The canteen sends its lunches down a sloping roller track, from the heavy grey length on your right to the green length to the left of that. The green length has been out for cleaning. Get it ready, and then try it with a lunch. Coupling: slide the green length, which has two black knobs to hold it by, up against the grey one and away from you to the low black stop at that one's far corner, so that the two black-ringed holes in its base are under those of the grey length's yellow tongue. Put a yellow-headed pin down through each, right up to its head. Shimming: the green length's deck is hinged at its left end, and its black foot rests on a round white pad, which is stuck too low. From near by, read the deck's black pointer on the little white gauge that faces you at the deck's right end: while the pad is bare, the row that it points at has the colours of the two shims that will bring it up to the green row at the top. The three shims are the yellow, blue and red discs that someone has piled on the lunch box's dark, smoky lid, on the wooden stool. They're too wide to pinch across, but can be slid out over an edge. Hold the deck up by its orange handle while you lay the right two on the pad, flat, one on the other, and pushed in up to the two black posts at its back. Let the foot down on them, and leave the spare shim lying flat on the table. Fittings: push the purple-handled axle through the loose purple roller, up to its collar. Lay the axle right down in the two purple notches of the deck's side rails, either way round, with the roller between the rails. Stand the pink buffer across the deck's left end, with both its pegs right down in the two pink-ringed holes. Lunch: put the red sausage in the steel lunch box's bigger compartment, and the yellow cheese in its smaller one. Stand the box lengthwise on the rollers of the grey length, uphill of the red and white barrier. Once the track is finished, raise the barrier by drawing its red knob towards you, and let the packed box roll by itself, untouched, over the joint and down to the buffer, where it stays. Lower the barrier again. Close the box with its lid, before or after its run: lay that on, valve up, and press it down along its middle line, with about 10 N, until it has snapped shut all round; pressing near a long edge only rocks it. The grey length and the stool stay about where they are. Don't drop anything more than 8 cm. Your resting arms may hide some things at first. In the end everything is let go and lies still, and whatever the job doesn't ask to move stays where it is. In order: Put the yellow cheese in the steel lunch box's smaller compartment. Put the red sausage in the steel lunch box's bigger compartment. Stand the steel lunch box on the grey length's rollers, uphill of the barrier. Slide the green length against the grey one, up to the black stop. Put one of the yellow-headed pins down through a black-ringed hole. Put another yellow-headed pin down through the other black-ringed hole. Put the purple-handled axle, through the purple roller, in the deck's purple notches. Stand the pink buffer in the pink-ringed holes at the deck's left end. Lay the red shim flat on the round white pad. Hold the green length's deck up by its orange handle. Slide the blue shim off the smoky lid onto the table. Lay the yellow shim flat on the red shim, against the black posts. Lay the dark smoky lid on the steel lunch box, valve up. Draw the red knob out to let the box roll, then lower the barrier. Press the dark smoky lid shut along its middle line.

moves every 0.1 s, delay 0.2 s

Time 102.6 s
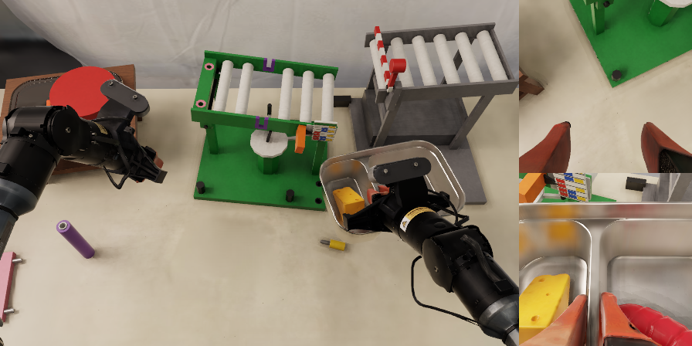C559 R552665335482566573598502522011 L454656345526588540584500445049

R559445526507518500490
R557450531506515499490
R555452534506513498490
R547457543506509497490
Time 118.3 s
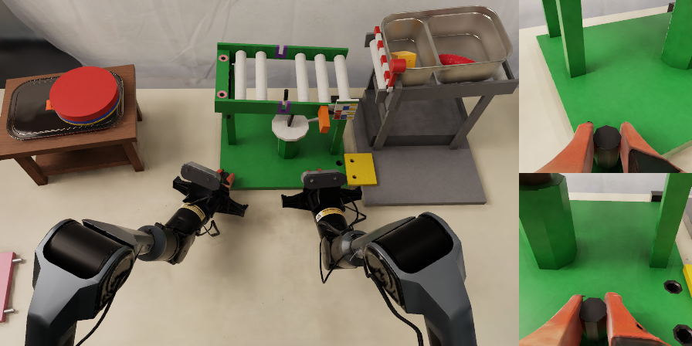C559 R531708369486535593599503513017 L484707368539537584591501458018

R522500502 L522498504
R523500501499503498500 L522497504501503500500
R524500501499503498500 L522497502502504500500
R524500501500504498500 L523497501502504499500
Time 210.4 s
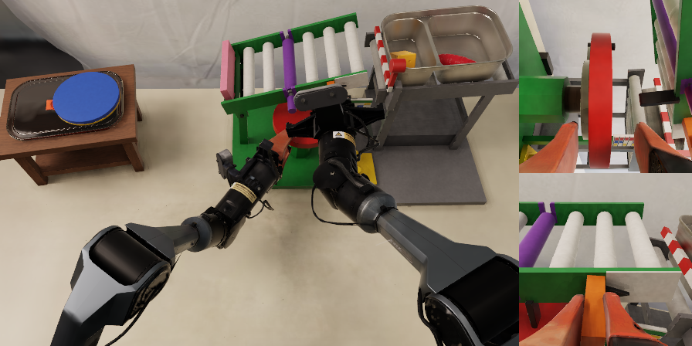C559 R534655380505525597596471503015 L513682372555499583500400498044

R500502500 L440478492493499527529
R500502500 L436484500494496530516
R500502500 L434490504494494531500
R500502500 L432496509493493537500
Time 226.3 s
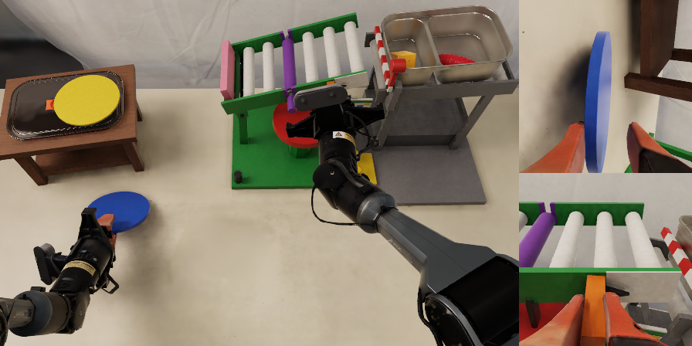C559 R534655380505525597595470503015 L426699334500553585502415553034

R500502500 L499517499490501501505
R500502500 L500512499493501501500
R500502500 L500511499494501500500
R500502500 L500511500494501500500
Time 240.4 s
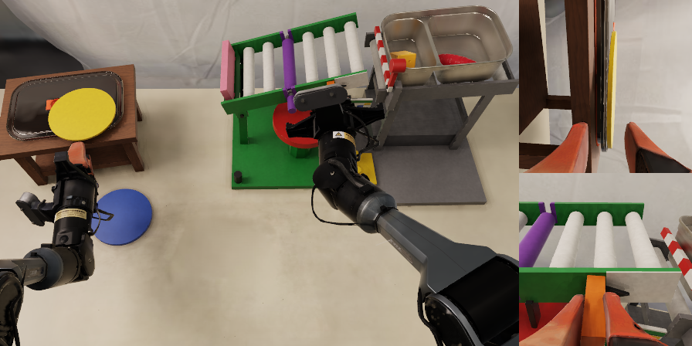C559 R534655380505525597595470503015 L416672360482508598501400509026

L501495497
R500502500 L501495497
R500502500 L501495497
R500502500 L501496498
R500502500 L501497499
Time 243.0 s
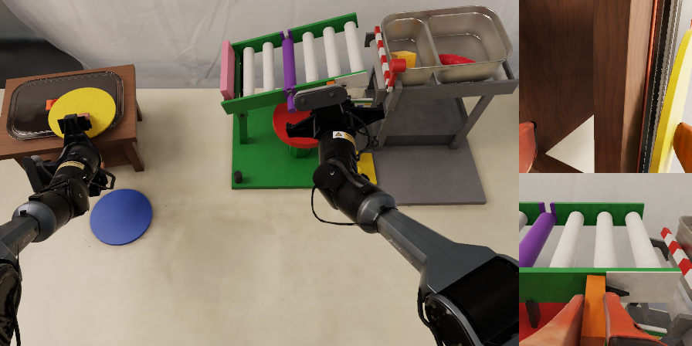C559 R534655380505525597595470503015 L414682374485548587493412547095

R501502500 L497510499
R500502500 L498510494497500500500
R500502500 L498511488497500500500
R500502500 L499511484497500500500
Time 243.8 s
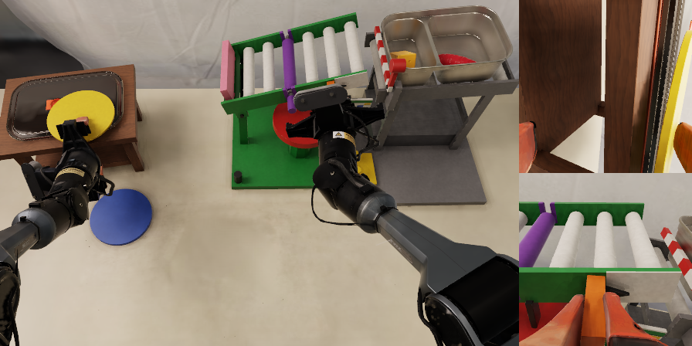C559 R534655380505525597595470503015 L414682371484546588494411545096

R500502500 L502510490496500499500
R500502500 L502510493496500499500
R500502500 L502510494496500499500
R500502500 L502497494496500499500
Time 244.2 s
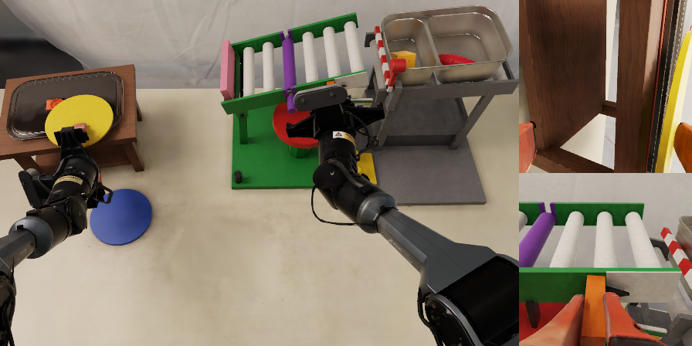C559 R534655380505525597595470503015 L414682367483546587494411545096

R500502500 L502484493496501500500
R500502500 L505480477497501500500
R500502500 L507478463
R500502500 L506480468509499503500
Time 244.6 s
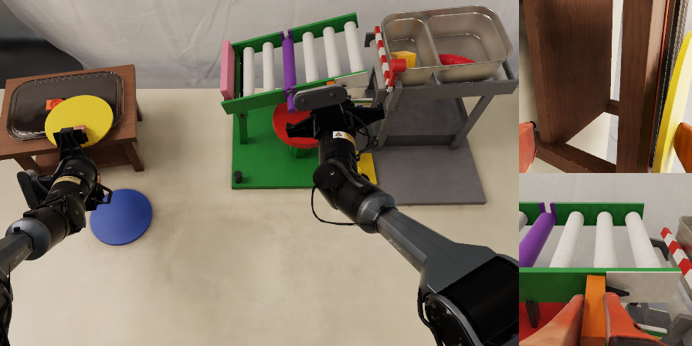C559 R534655380505525597595470503015 L415680364484550585493413550096

R500502500 L504484479516499506500
R500502500 L501484493524499507500
R500502500 L501480500529500507500
R500502500 L502480504531502504500
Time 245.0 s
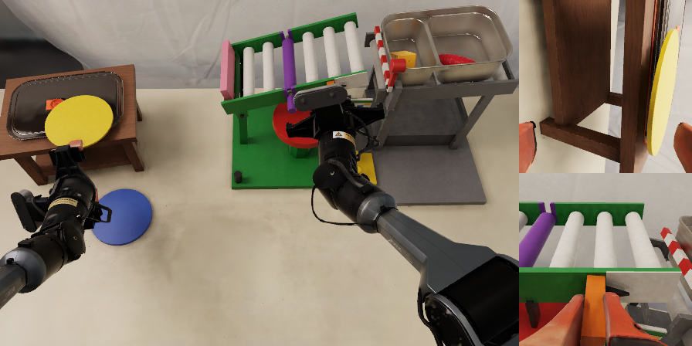C559 R534655380505525597595470503015 L416678354481543588496410543096

R500502500 L503482504531504501500
R500502500 L504485506522504500460
L503487507513503500460
R500502500 L500491508506501500460
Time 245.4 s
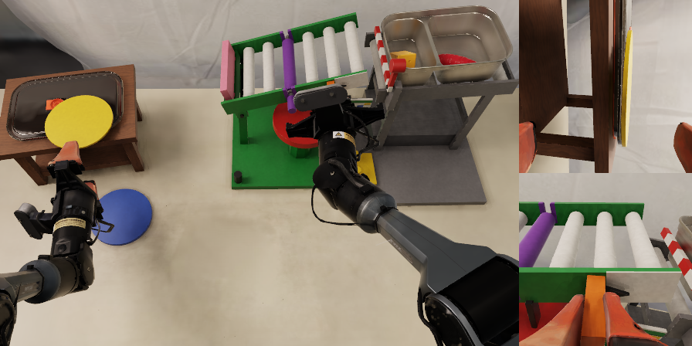C559 R534655380505525597595470503015 L416674354481514597501401515089

R500502500 L498493508504500500471
L498493508503500500484
R500502500 L499492506503500500495
R501502500 L499493505503500500500
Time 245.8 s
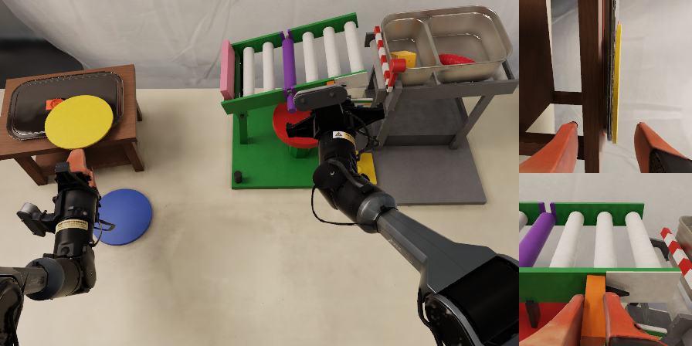C559 R534655380505525597595470503015 L417673356482509598501400509037

R500502500 L499493504
R500502500 L499494504
R500502500 L499494504
R500502500 L500495503
L500496502
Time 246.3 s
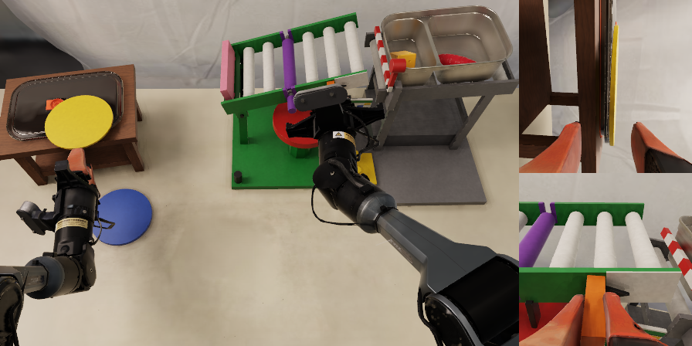C559 R534655380505525597595470503015 L416673356482508598500400508035

R500502500 L500497501
R500502500
R500502500
R500502500
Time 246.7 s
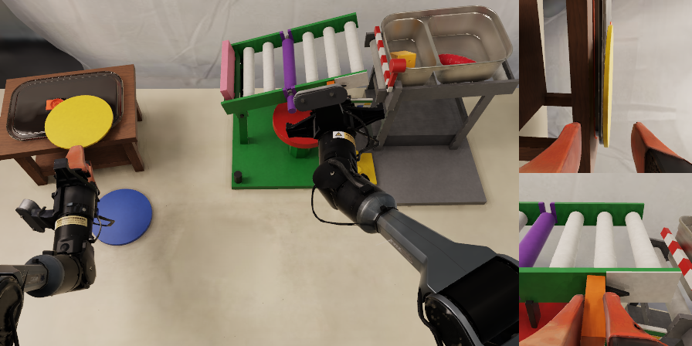C559 R534655380505525597595470503015 L416672357482506598501400507035

R500502500 L498500506
L496500511
R501502500 L495501512
R500502500 L496502510
R500502500 L498504506
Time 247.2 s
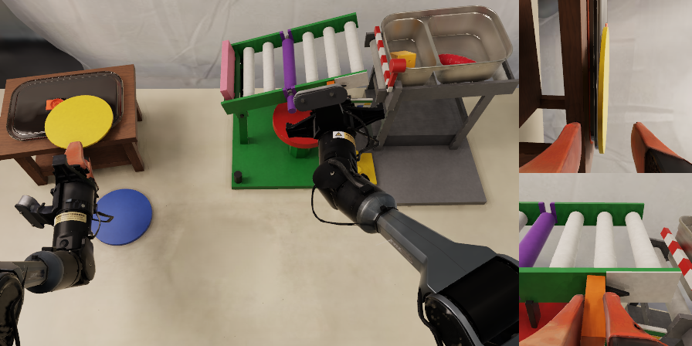C559 R534655380505525597595470503015 L415671359482505598501400505035

L499505506498501500495
R500502500 L499505507498501500495
R500502500 L498504508
L498504508
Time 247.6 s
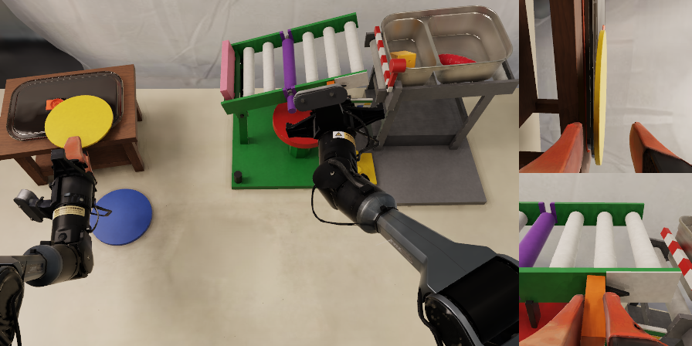C559 R534655380505525597595470503015 L414671362482504598501400504032

R500502500 L499504506
L500504503
L500504501
L500504500
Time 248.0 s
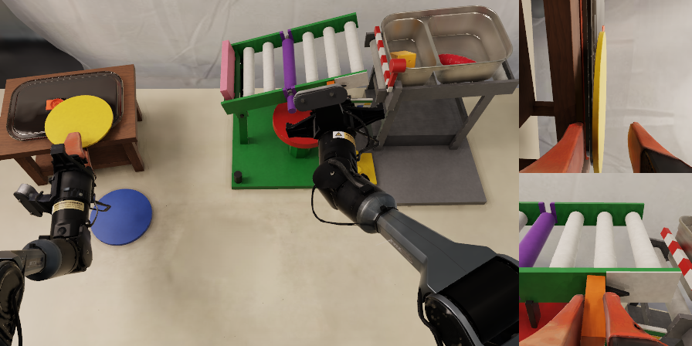C559 R534655380505525597595470503015 L414671364482504598501400504030

L500504500
L500504500
L500503500
R500502500 L500502500
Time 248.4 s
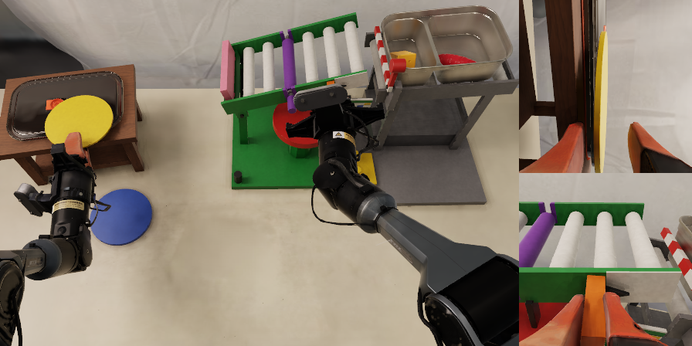C559 R534655380505525597595470503015 L414671364482505598501400505030

hold
hold
hold
L500500500500500500478
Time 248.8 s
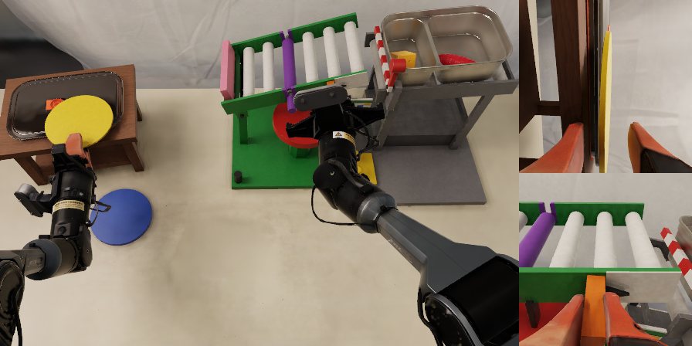C559 R534655380505525597595470503015 L414672364482506598501400506030

L500500500500500500478
L500500500500499500490
hold
hold
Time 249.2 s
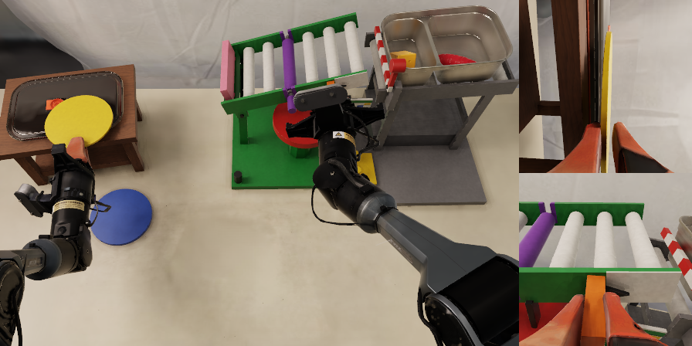C559 R534655380505525597595470503015 L414672364482506598501400506008

hold
L500499500500500500492
L500499500500500500492
hold
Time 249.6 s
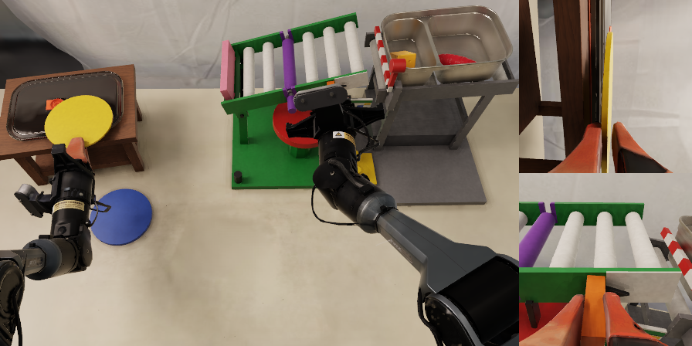C559 R534655380505525597595470503015 L414672364482506598501400506006

hold
L500502499
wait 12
L502492489
L504483478
L509481468500503501497
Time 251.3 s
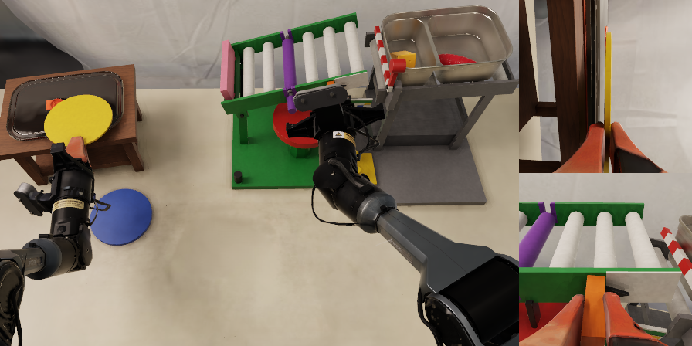C559 R534655380505525597595470503015 L414671364482506598501400506004

L514481465502504501497
L517479466504505501497
L528476478507508500497
L536474488508511500497
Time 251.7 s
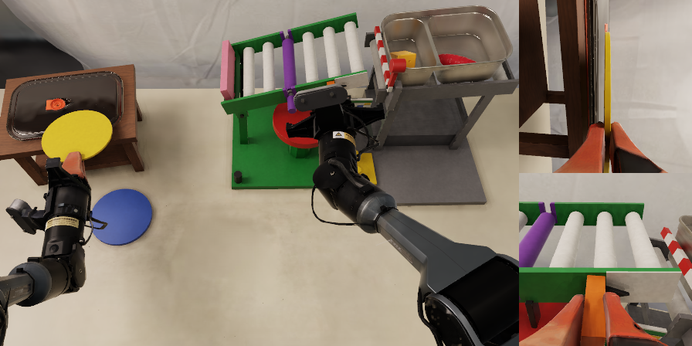C559 R534655380505525597595470503015 L416669353484510598501401510004

L542473494509513500497
L545476498509514500497
L547481499508514499497
L548483500507514499497
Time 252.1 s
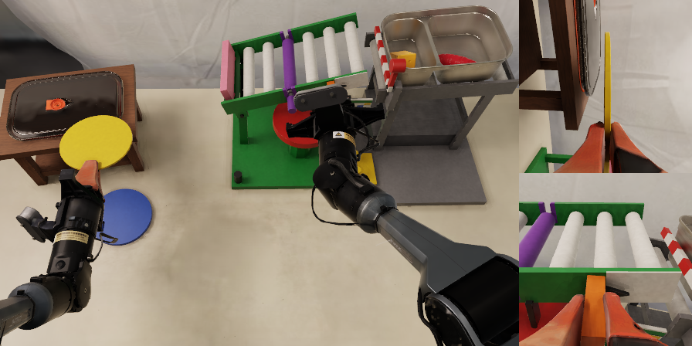C559 R534655380505525597595470503015 L427665348496508600502400508004

L533483502507509498497
L533484503507509498497
L538485503507510498497
L545486503507512498497
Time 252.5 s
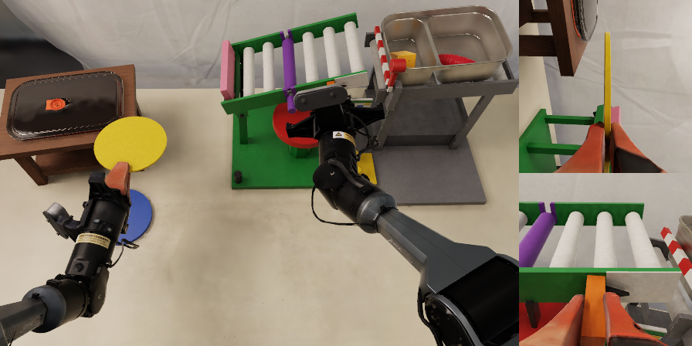C559 R534655380505525597595470503015 L441665347509507599503400507004

L533486504507509498497
L533486504507509497497
L538487504506510497497
L546488503506512497497
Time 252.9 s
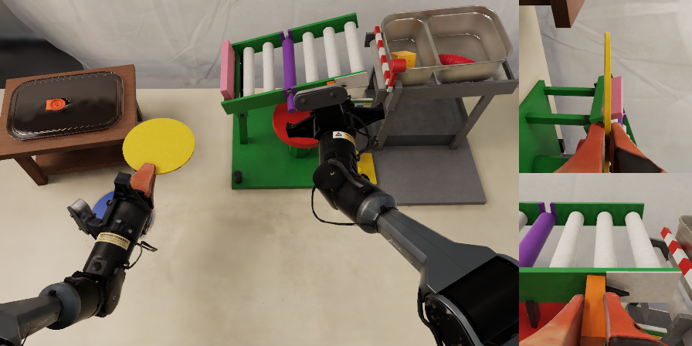C559 R534655380505525597595470503015 L452666347520507598504400507004

L534487503506509497497
L534489503506509497497
L539490503506510497497
L546490503506511497497
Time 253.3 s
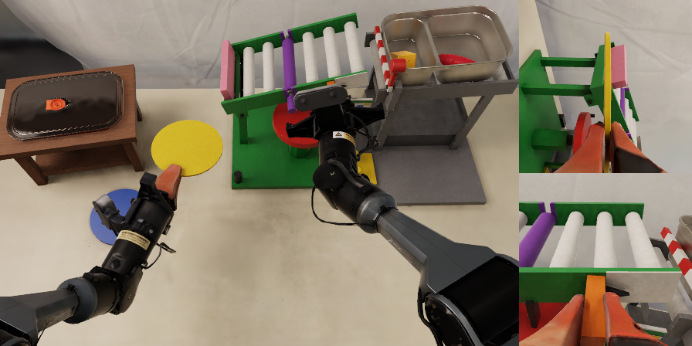C559 R534655380505525597595470503015 L463667347530507595505400506004

L534488502506509497497
L534490502506508496497
L538493502506509496497
L542495502505509496497
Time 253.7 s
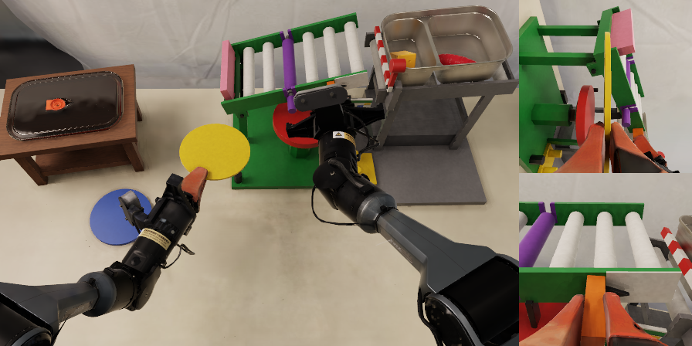C559 R534655380505525597595470503015 L475669347540508591506400506004

L533491502505507496497
L527492503505506496497
L524493503505505496497
L523495503505505496497
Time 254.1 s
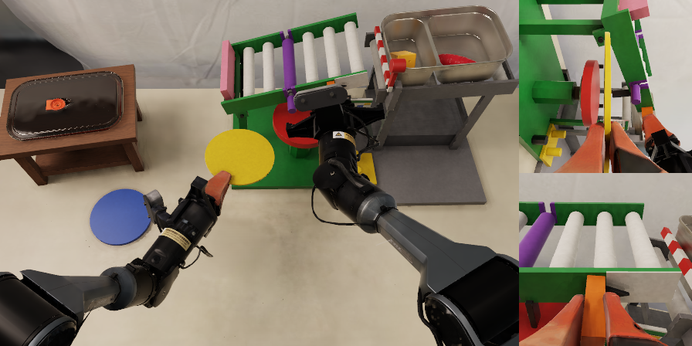C559 R534655380505525597595470503015 L485672347547508588506400506004

L522492502505505496497
L519490502505504496497
L516488502505503496497
L514488503505503496497
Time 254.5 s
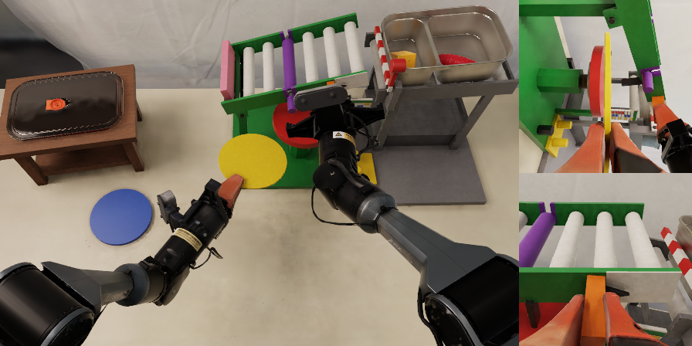C559 R534655380505525597595470503015 L491676347551510586507400507004

L513489503505503496497
L513489503505503496497
L514488503505503495497
L512486503505502495497
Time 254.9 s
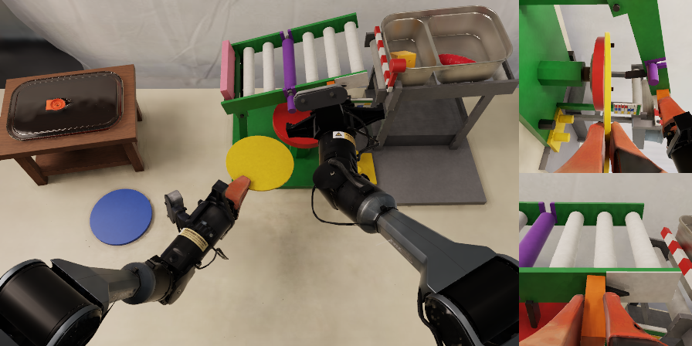C559 R534655380505525597595470503015 L493677347553510584508401507004

L509485503505501495497
L507484503505501495497
L505484503505501495497
L505484503505501495497
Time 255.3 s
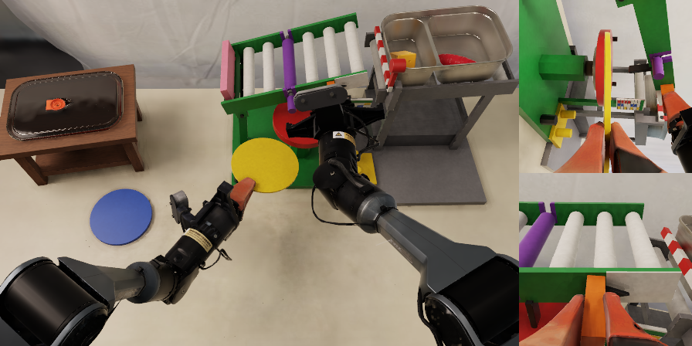C559 R534655380505525597595470503015 L495678347554510584508401507004

L505484504505500496497
L504486503505501496497
L503491502503500498497
L501496501
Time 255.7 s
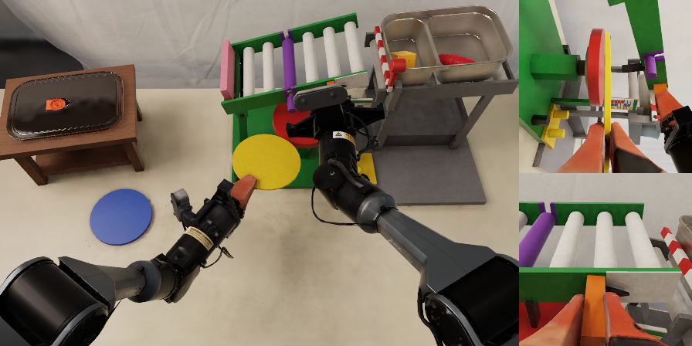C559 R534655380505525597595470503015 L496676347554507584505400505004

hold
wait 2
L508503510501500499497
L515505521
L520508528502500498497
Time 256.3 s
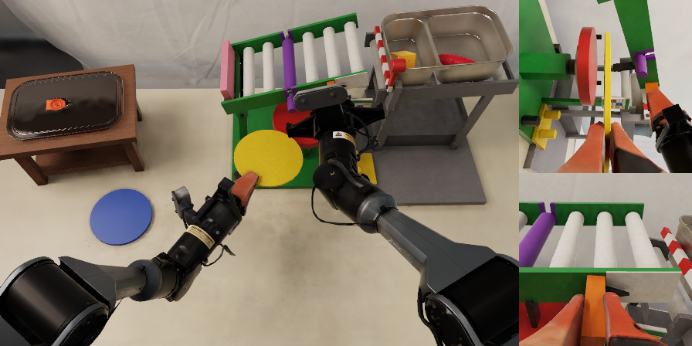C559 R534655380505525597595470503015 L497674348555504584504400503004

L521509530501500498497
L519513528500500499497
L517515526500500499497
L515514523
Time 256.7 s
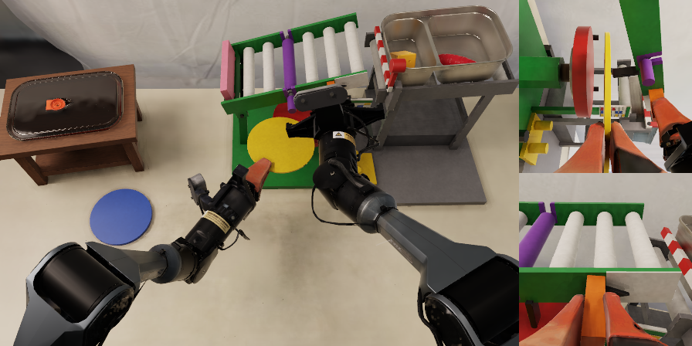C559 R534655380505525597595470503015 L504676357555500584501400499004

L513513520
L511510515
L509506513
L507504511
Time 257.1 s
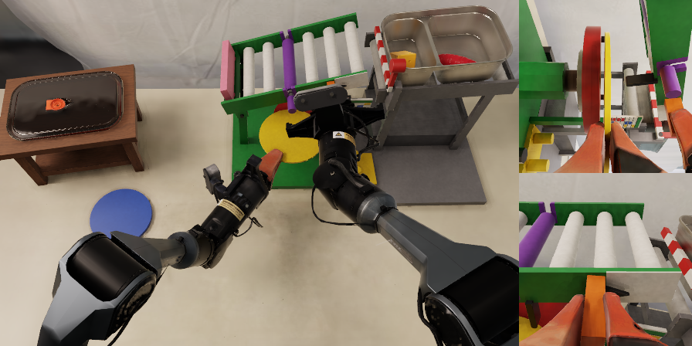C559 R534655380505525597595470503015 L509680365555499584500400498004

L506503510
L505503509
L504503507
L503503507
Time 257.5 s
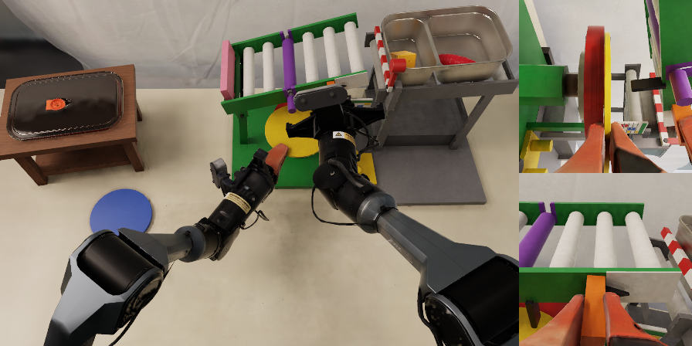C559 R534655380505525597595470503015 L512681368555498584500400498004

L503503507
L503503507
L502503505
L500504503
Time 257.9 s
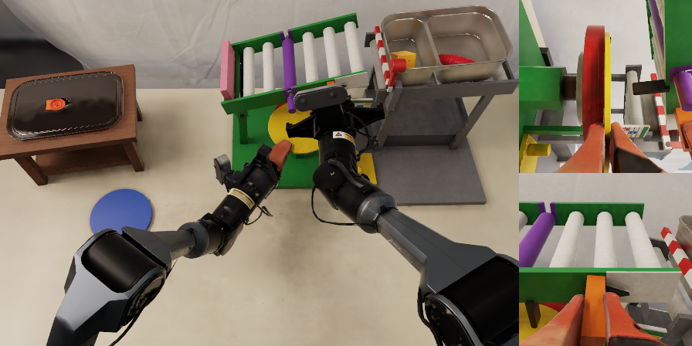C559 R534655380505525597595470503015 L513681370555498583500400498004

L499504502
L499504501
L499504501
L499504501
